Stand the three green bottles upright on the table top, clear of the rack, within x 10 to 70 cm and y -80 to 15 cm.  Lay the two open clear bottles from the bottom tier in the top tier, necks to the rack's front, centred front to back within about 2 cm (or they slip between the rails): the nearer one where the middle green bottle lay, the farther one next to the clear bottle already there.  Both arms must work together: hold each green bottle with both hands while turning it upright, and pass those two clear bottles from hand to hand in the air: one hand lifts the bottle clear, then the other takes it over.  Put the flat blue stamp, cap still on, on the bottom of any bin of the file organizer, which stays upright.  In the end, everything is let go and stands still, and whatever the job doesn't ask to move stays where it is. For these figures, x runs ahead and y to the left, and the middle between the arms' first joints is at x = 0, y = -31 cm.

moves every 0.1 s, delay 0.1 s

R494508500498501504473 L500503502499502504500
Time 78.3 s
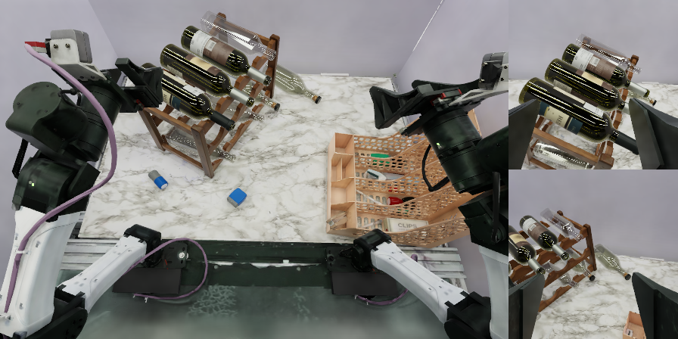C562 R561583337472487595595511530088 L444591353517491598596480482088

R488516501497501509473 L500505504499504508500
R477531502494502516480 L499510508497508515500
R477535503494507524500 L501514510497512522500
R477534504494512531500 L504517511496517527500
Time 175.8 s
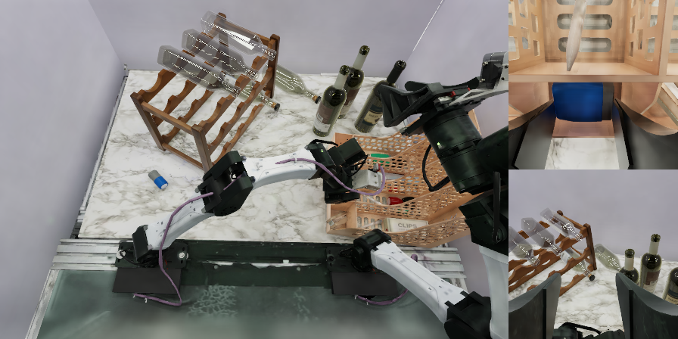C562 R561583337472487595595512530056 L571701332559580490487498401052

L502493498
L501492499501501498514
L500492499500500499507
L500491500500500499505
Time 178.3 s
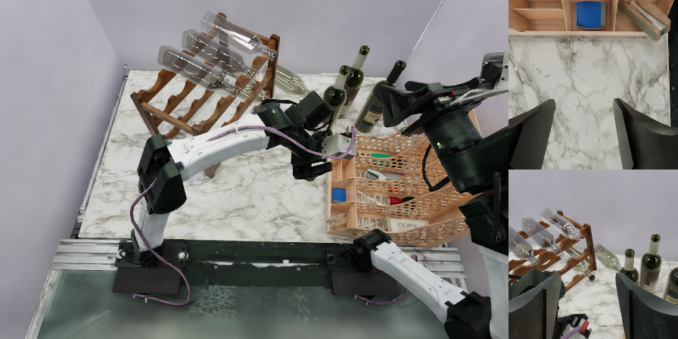C562 R561583337472487595595512530056 L543664336564576493487502401057

L495516499497501504500
L497512500498501503500
L497512501498501503500
L497512501498500503500
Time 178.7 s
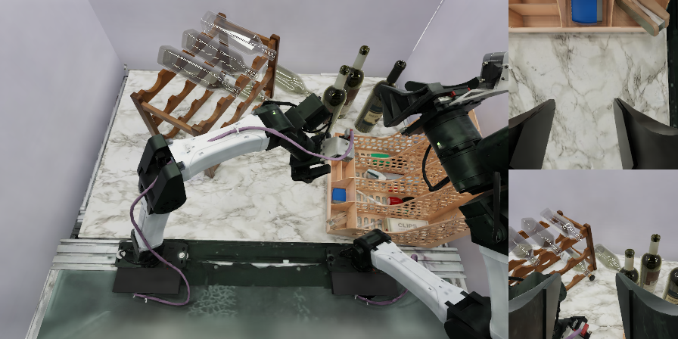C562 R561583337472487595595512530056 L542666336563577492485501401057

L498511501498500503500
L499511500498500503500
L500510500
L501508500
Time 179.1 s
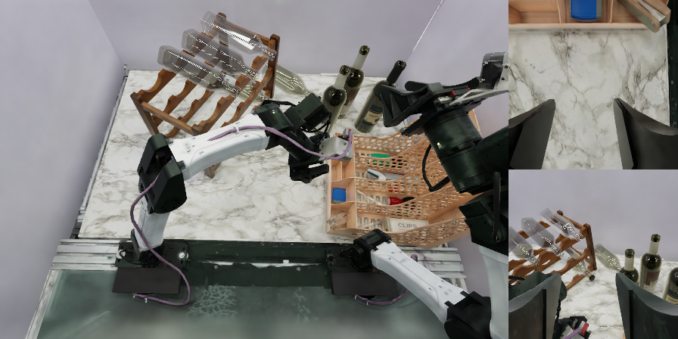C562 R561583337472487595595512530056 L542667336562578491485500401057

L501503500
L501498500
L501496501
L502496501
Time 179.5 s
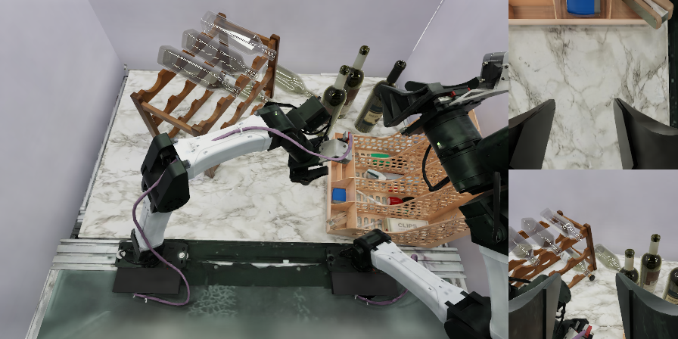C562 R561583337472487595595512530056 L541670336560579489485498401057

L501496501
L501496501
L501496501
L501496500
L501496500
L501496500
L501496501
L501496500
L501496500
L501497500
L501498500
L501498500
hold
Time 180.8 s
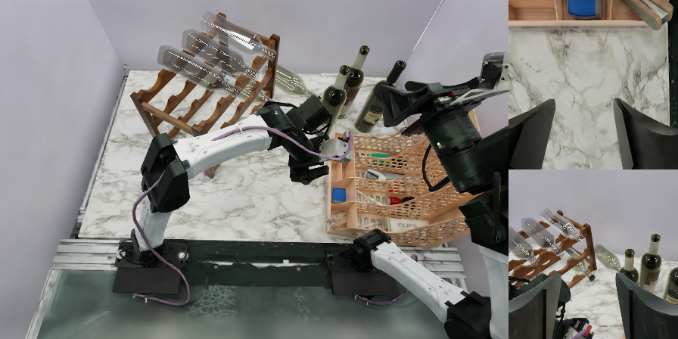C562 R561583337472487595595512530056 L542669336561579490485498401057

hold
hold
hold
hold
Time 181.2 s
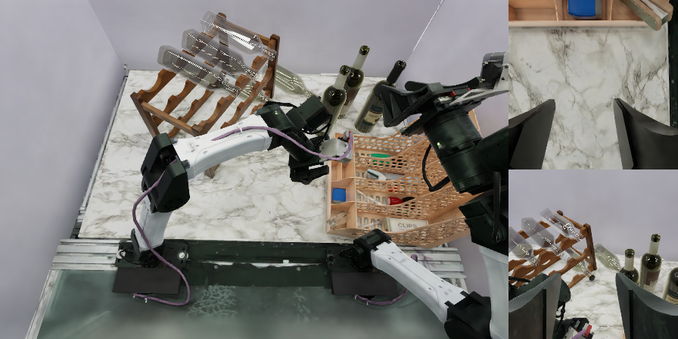C562 R561583337472487595595512530056 L542669336561579490485498401057

done
